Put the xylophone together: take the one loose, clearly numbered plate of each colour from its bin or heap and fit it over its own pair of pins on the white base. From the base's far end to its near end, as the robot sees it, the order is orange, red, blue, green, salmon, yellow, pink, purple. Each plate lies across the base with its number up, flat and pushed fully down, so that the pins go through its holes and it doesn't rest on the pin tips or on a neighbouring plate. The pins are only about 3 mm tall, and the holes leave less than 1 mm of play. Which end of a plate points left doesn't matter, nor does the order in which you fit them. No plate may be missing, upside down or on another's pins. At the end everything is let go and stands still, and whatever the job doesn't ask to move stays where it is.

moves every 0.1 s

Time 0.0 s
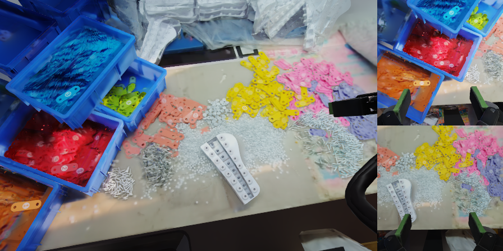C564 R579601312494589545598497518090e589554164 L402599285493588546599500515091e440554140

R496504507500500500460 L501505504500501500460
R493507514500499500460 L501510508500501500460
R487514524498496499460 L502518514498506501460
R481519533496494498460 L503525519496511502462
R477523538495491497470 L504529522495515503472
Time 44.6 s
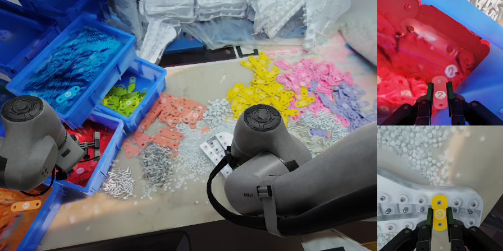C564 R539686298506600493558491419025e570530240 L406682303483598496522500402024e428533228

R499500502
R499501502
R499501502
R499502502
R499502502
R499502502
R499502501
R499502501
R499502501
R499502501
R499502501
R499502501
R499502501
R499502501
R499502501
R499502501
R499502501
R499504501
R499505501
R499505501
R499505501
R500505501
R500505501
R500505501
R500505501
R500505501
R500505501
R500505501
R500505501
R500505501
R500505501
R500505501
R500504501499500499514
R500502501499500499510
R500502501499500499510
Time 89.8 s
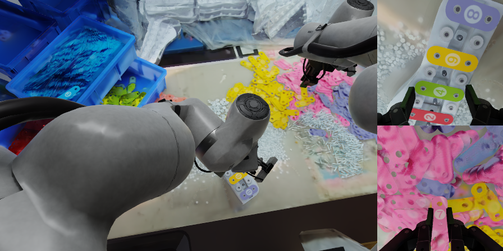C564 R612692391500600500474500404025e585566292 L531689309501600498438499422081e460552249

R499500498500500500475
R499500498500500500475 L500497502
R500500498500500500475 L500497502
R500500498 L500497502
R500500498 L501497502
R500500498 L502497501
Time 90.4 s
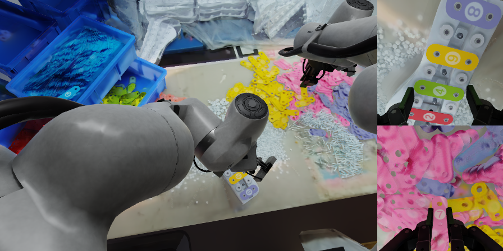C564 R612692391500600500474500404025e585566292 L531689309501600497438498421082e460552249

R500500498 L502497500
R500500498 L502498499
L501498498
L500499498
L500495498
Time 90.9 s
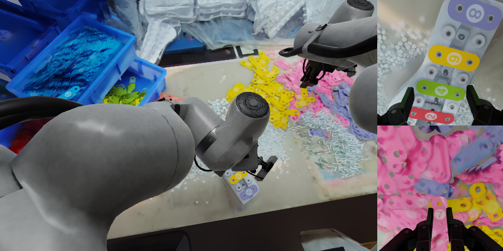C564 R612692391500600500473500404025e585566292 L531688309501600497438499421082e460552249

L499492499
L499490499
L498488500
L498487499
L498486499
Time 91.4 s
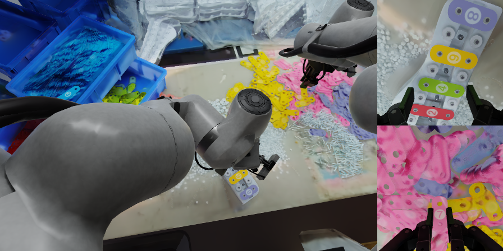C564 R611692390500600500473500404025e585566292 L532686309501600497438498421082e459552248

L497489499
L497492499
L497495499
L497497498
L497498498
L497498498
L497498498
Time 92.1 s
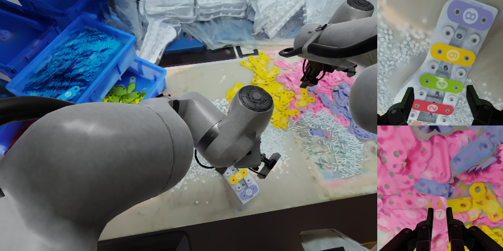C564 R611692391500600500473500404025e585566292 L532683310501600497438498421082e459551247

L498499498
L498499498
L498500498
L499500499
L499500499
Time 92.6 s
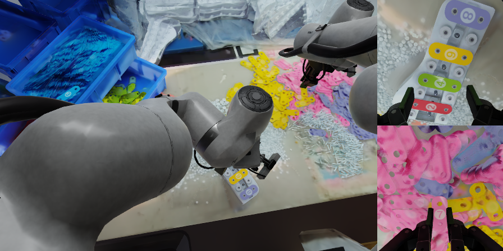C564 R611692391500600500473500404025e585566292 L531683309501600497438498422082e458550247

hold
hold
hold
hold
R500493500 L497494500501500500460
R500486500 L492487499501500500460
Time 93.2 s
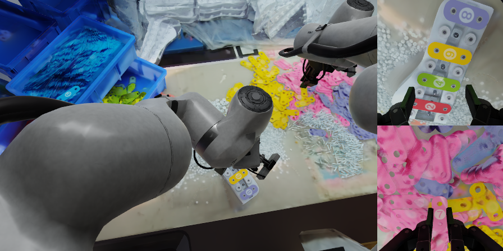C564 R611692391500600500473500404025e585565292 L531682309501600497438498422075e457549246

R499480499 L480480496501498500460
R498475497 L469475493500496500467
R494471489499498500490 L459475491500495500477
R490468480498496500490 L454476489500494501487
R486469471497493500490 L452478487501494501500
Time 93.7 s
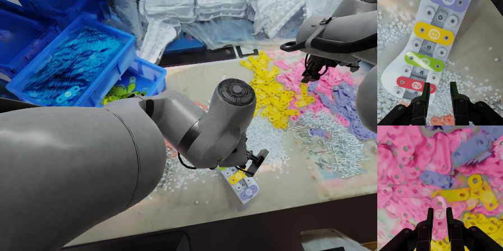C564 R610685392500600503474503404025e584562290 L521676308501600497442498419036e452543241

R483470465496491500490 L453480485501494501500
R482474461496491499490 L454482485501494501500
R482477459496490499490 L454483486501493500500
R481480458497490499490 L455484487501493500500
R482482458498490499490 L454484488502493500500
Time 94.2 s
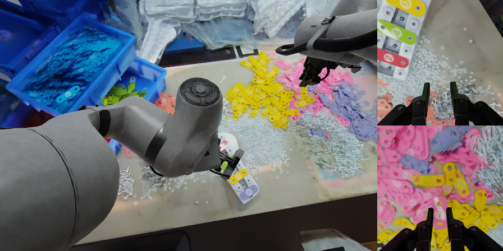C564 R602677380499600500484500401025e581551280 L502669303500600496450496413036e444535228

R482484460499490499490 L455485489502494500500
R482485461499490499490 L455485490503494499500
R482486462500490499490 L455486490503494499500
R481487463500490498490 L454486491503493499500
R481487464500489498490 L454487492503493500500
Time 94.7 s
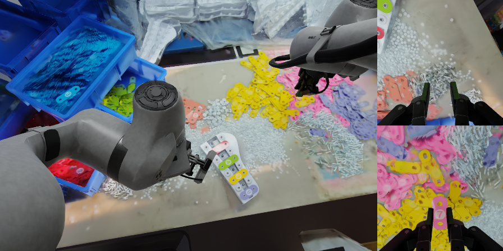C564 R594674368500600499493499400025e579543271 L484665298500600496458496409036e439530217

R480488464500489499490 L455487492503493500500
R480488465501489499490 L456488492503494499500
R480489465501490499490 L456488492502494499500
R480490465501490499490 L456489492502494499500
R480490466501490499490 L455489492502493500500
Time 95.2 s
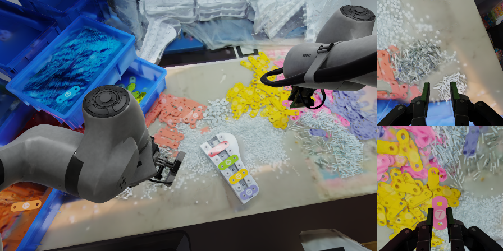C564 R586672356500600498503498400025e578538262 L468662295501600497466497406036e435528206

R480490467501489499490 L455489491502493500500
R481491467501489499490 L456489490502494500500
R481491467501490499490 L456489490501494500500
R481491468501490499490 L456490490501494500500
R481492468501490499490 L455490491501494500500
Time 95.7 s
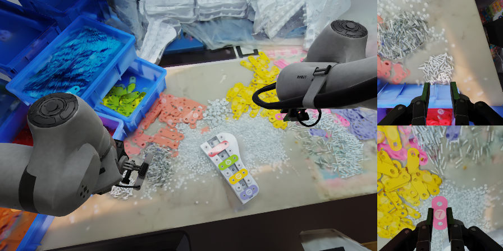C564 R578672344500600498513498401025e578533253 L451660291501600498475498403036e432528196

R480492469501489499490 L454491491501494500500
R480493469502489499490 L453492491501494501500
R480493470502490499490 L453493491501494501500
R481494470502490499490 L452494492501494502500
R481494470502490499490 L452494492501495502500
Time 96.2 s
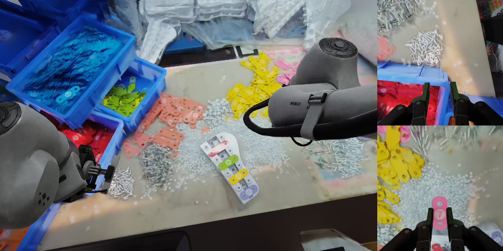C564 R569672330500600497525497403025e578530243 L432659286502600499485499401036e430528188

R481494470502490499490 L452495492500495502500
R481495471502490499490 L452496492500495502500
R480495471502490499490 L451497493500495501500
R480496472502490499490 L451499493500494501500
R480497472502490499490 L450500493500494502500
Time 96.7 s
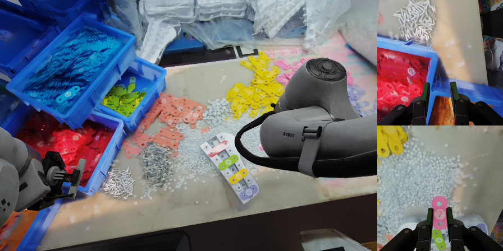C564 R561673318500600497535497406025e578529235 L415659282502600499494499400036e430529185

R480497473502490499490 L450502493500494502500
R480498473502490499490 L451504494500495502500
R480499473502490499490 L450506495501495502500
R480500474502491499490 L450510496501495502500
R480501474502491499490 L449515497501494503500
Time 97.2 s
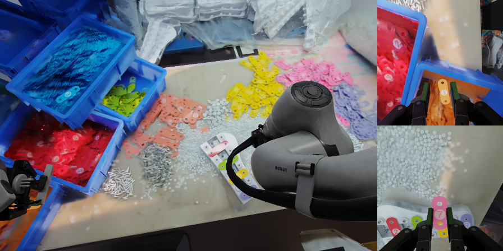C564 R554675307501600497544497410025e578528229 L400660277503600499502499400036e429529184

R479502475502491499490 L450521498500494503500
R478504475502492500490 L451525498500494503500
R483501484502495500490 L464520502499497502500
R484503486501496500490 L468523503499497502500
R485503489501497500490 L471523505499497503500
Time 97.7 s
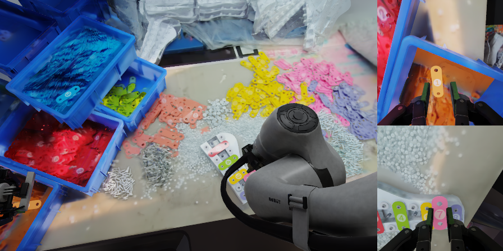C564 R548679296502600497554496416025e578528226 L387668273503600500510500401036e426528192

R484504489501497501490 L470523506499497503500
R486502493 L475518507499498503500
R488504496 L478517508
R490505499 L481516509
R490506500501500500490 L483515509
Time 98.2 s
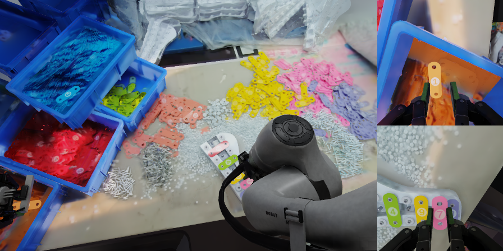C564 R546681292502600498557497418025e577528226 L383674272502600500513500401036e423528199

R490507500 L484514509
R490507501 L485513510
R490507501 L486512510
R490507502 L486512511
R490507502 L486512511
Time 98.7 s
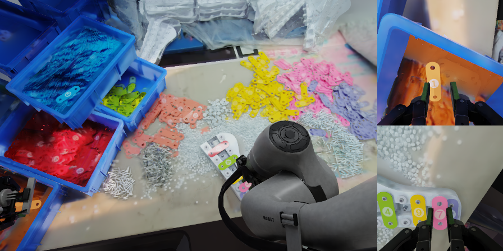C564 R545683291502600498558497418025e576528229 L381678272501600500513500401036e421528204

R491505503 L487510511
R491503504 L488507511
R492501504 L489504511
R492500505 L490503511
R492499505 L490502511
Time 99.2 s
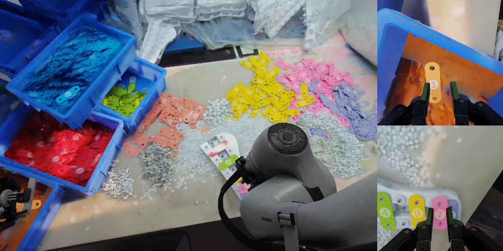C564 R544684290502600498558497418025e575528230 L381680272501600499513499401036e420529206

R492499505 L490502511
R493499505 L492502510
R494500505 L495503507
R496500504 L498502504
R499501503 L500501502
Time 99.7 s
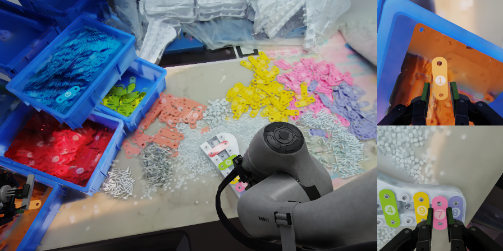C564 R542684291502600499557498418025e574528231 L378680275500600499512500401036e419529210

R500501501
hold
L501498499
L501498499
L501498499
L501498499
L501498499
L501498499
L501498499
L501499499
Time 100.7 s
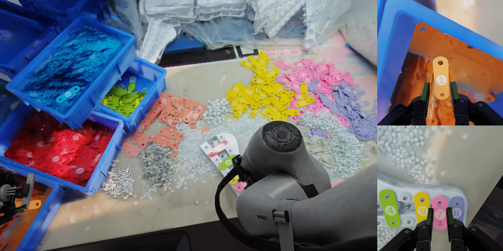C564 R542685292502600498557498418025e574528232 L378680275500600500512500401036e419529210

L502499498
L502500498
L502500497
L501500498
L501500498
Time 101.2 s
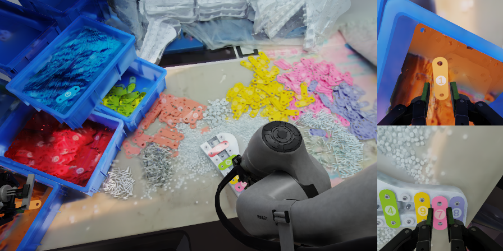C564 R542685292502600498557498418025e574528232 L378680275500600500512500401036e419529210

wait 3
R501500500500499501490
R502502500
R502503499
R501503499
R500504499 L501504499
R500504499 L503506498
R500505500 L504507498
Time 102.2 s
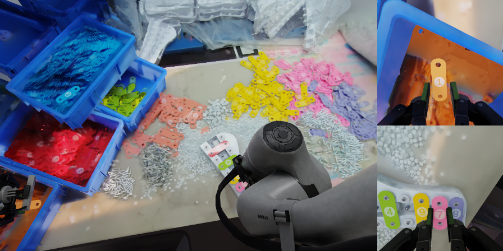C564 R543685292502600498556497417025e574528232 L379680274500600500513500401036e419529209

R500505500 L502510499
R500505500 L501511501
R500506500 L500513503
R499506500 L500514503
R499506500 L499512504
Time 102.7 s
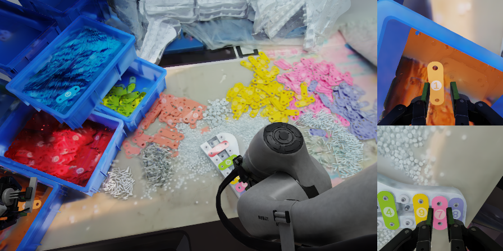C564 R543685291502600499557498418025e574528232 L379682273501600500514499401036e419529211

R499504500 L500510504
R499503501 L500508505
R500503500 L500506505
R500503500 L500506506
R500503500 L500506506
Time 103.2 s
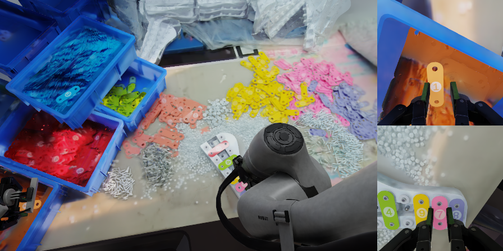C564 R543686292501600499558498418025e573529233 L379684273500600500514500401036e418530212

R500503500 L500506505
R500503499 L500504504
R500503499 L499502503
R500502499 L498500502
R500502499 L499500501
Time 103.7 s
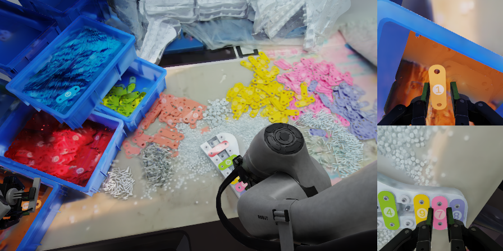C564 R543686292501600499558499418025e573529233 L379685274500600500513500401036e418530214

R500502499 L499500501
R500502499
R500502499
R500502499
R500502499
R500502499
R500499499 L500500499500499500464
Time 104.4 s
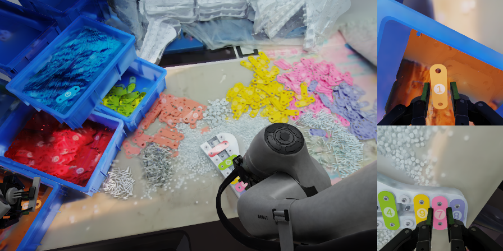C564 R543686292501600499558499418025e573529233 L379685274500600500512500401035e418530214

R499496499 L500500499500499500464
R499496499 L500501499500499500467
R499496499 L501499497500499499476e501499496
R499496498 L501499497500499499476
R499497498 L501499497500499500476
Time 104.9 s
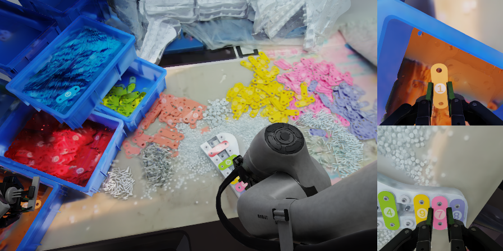C564 R543686292501600499558499418025e573529233 L379684274500600500513500401025e418530214

R499498498 L501499497
R499499498 L501499497
R499499498 L501499497
R499500498 L501499497
R499501498 L501499497
R499502498 L501499497
R499503498 L501499497
R499503498 L501499497
R499503498 L501499497
R499503498 L501499497
R499503498 L501499497
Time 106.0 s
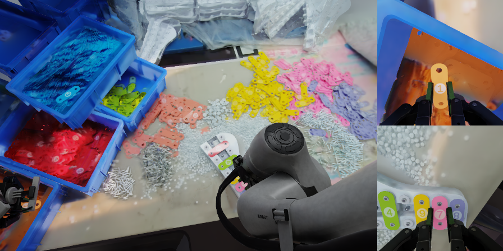C564 R543686292501600499558499418025e573529233 L379684274500600500514500401024e418530214

R499503498 L501499498
R499503498
R499503498
R499502498
R499502498
R499502498
R499502498
R499502498
R499502498
R499493498
R499484498
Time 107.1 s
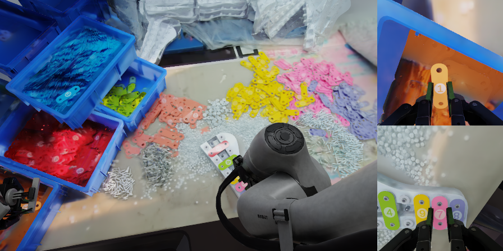C564 R543686292501600499558499418025e573529233 L379684273500600500514500401024e418530213

R499484499
R500485499
R499489499
R499493499
R499497498
R499498498
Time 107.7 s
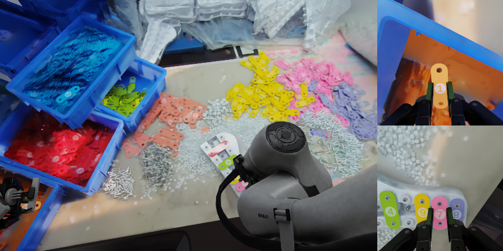C564 R543685292501600499557499418025e574528232 L379684274500600500514500401024e418530213

R499498498
R499497499
R498496500
R498495501
R498495501
R498495501
R498495501
R498496500
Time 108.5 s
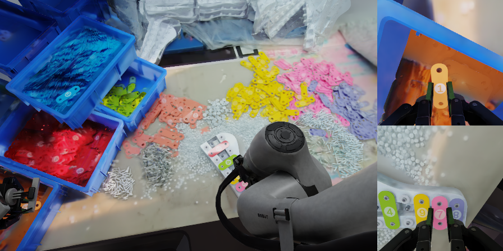C564 R543685292501600499558498418025e574528232 L379684274500600500514500401024e418530213

R499497499
R500498498
R501499498
hold
hold
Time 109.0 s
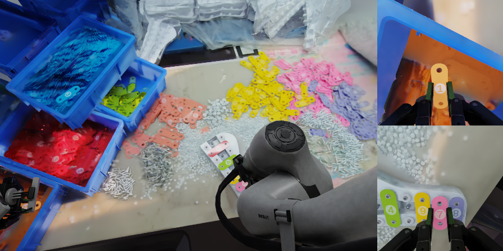C564 R543684292501600499558498418025e574528231 L379684274500600500514500401024e418530213

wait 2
R499502499
R499504499
R499504499
R499505499
R500506499
R500507499
R500507499
R500508499
R500508500
R499507500
R499506501
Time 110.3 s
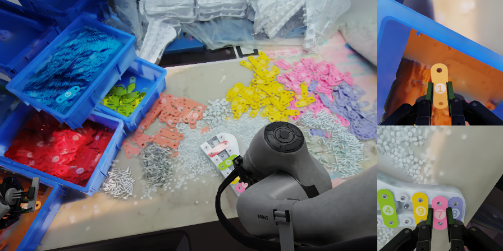C564 R543685291501600498558497419025e574528231 L379684274500600500514500401025e418530213

R499506501
R499506501
R499505502
R499504502
R500503501
R500503501
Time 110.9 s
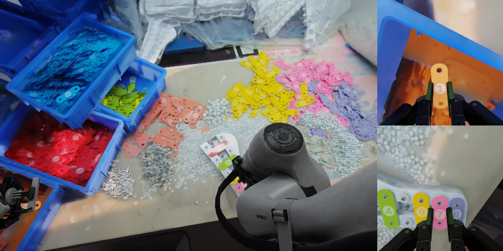C564 R542686291501600499558498419025e573529233 L379684274500600500514500401025e418530213

R500502500
R501502500
R501502499
hold
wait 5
R501501499500500500514
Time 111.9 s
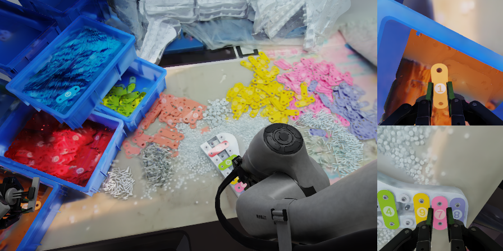C564 R542686291501600499558498418025e573529233 L379684274500600500514500401025e418530213

R501501499500500500510
R501501499500500500510
R502501499
R502501499
R502501499
R502501499
R502501499
R502501499
R502501499
R502501499
R502501499
R502501499
R502494499
R502488499
R502488499
R502488499
R502488499
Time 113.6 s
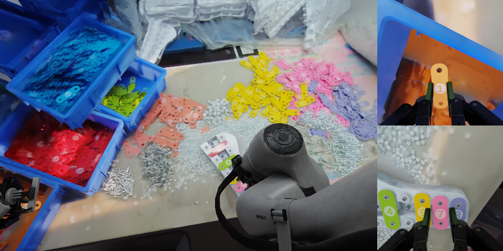C564 R542686292501600499558499418034e573529233 L379684274500600500514500401025e418530213

R502489498
R501489499
R501492500
R501495500
hold
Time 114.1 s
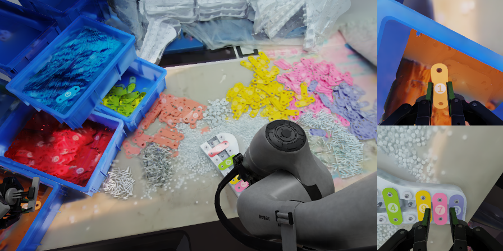C564 R542683292501600499557499418034e575528229 L379684274500600500514500401025e418530213

R501501498
R501503498
R500502499
R499502500
R499501501
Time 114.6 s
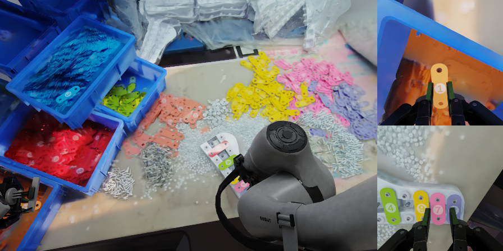C564 R543683291501600499557498418034e575528228 L379684274500600500514500401025e418530213

R499501501
R499501501
R499501501
R499501501
R498501501500500500475
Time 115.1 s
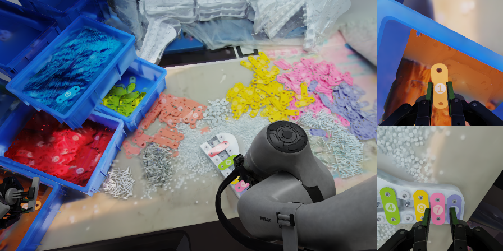C564 R543683291501600499558498418033e575528228 L379684274500600500514500401025e418530213

R498501501500500500475
R498504501500500500479
R498507501500500500490
R498507502
R498508502
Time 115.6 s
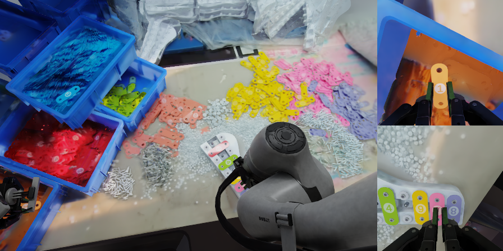C564 R543684291501600498558498418010e575528230 L379684274500600500514500401025e418530213

R498508503
R498509503
R498510503
R499509504
R499507504
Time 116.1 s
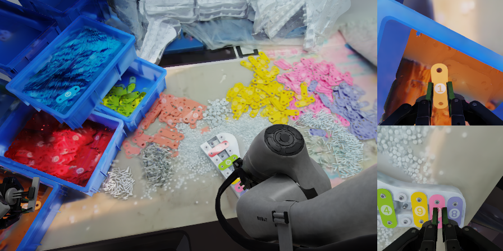C564 R542686290501600498558498419010e574528232 L379684274500600500514500401025e418530213

R499506503
R499506503
R499506503
R500506502
R500506502
R500506502
R500506502
R500506502
R500505502
R500505502
R500505502
R500505502
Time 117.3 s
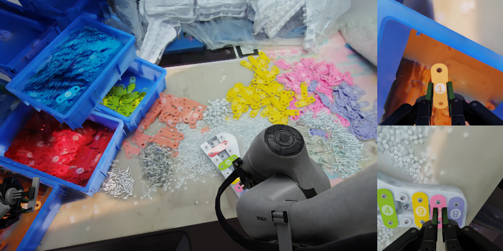C564 R542686291501600499558499419010e573529232 L379684274500600500514500401025e418530213

R500497502500501499525 L500493500
R500488502500501499525 L500485500
R500483502500501499522 L500477500
R502479501499501499511 L501470500
R505474503500500499500 L504460500
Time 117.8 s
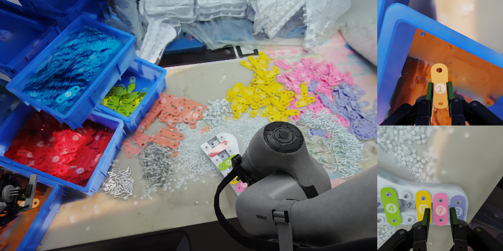C564 R542684292501600499558498419035e574528230 L380680275501600500513500401025e420529209

R507470506 L506453500499498500490
R511469509500498500500 L511450501499496500490
R515470512 L514449502500495501490
R519473515500497500500 L520453503500495502490
R521476516500497500500 L524458503500495502490
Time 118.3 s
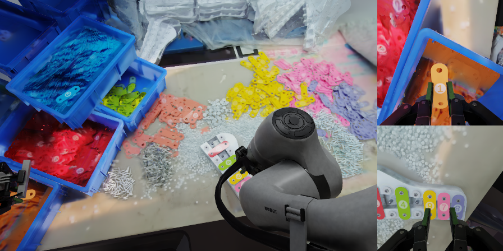C564 R544676296500600499560499420035e578528223 L386664279502600500517500401025e425528194

R522479517500496499500 L528464504499495502490
R523482518499496499500 L531468506499495502490
R524484519499496498500 L536473509499495501490
R524485520499496498500 L540477511499495501490
R524486520500496498500 L542481512499495500490
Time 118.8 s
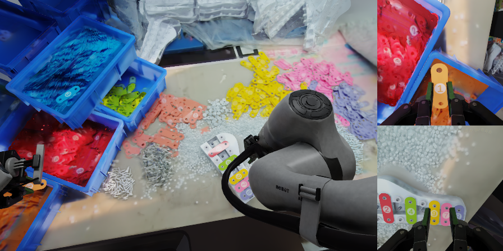C564 R549672302500600499563500422035e580528222 L397654282501600500520500402025e430529185

R524488520500496498500 L542484512499494500490
R525490520499496498500 L542488512499494500490
R525491520499496498500 L542490513499494500490
R525492521498496498500 L542492513499494500490
R525494521498496498500 L542494513498494500490
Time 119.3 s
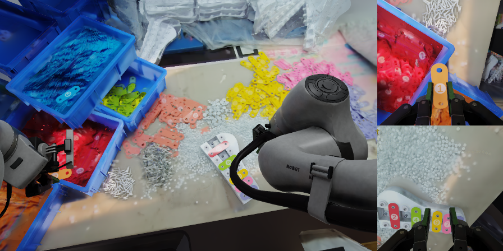C564 R556669309499600500566501425035e581528223 L415650289501600501526500403025e431529184

R525495522498496498500 L542496514498494500490
R526495522498496498500 L542499515498494501490
R526496522498495498500 L542502516498494501490
R526496522498495497500 L543504517498494500490
R526497521498496497500 L542505518498494500490
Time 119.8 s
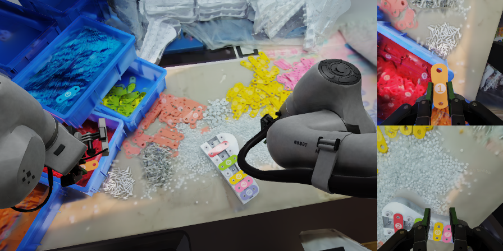C564 R562668317499600500569501428035e581528228 L432649294501600500531500405025e432529188

R526497521498496497500 L542507519498494500490
R526497521498496498500 L542508520499494500490
R526497521498496498500 L542509521499494500490
R526497521498496498500 L542510521499494500490
R525497521498496498500 L542511522500494500490
